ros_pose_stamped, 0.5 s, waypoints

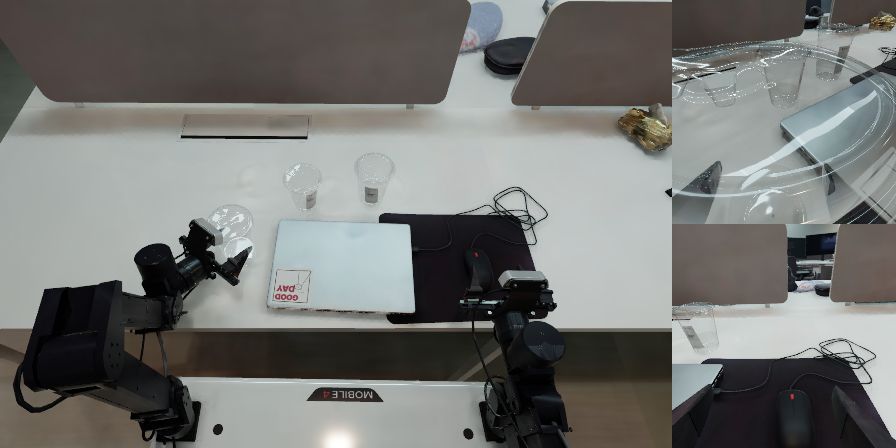R 245 -300 149, 100 -1 -7, -1 -100 -3, 88. L 346 229 87, 75 -61 -25, -62 -78 2, 75. Camera -98 13 843, 54 0 -84, 0 -100 0
right_pose: {position: {x: 0.2447, y: -0.3003, z: 0.1486}, orientation: {x: -0.732, y: 0.012, z: -0.681, w: 0.008}}
right_gripper: {position: 0.0878}
left_pose: {position: {x: 0.3465, y: 0.2287, z: 0.0873}, orientation: {x: 0.748, y: -0.255, z: 0.576, w: 0.210}}
left_gripper: {position: 0.0748}

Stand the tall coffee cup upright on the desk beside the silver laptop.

right_pose: {position: {x: 0.2447, y: -0.3003, z: 0.1487}, orientation: {x: -0.732, y: 0.012, z: -0.681, w: 0.008}}
left_pose: {position: {x: 0.3459, y: 0.2319, z: 0.0752}, orientation: {x: 0.747, y: -0.246, z: 0.584, w: 0.201}}
left_gripper: {position: 0.0684}
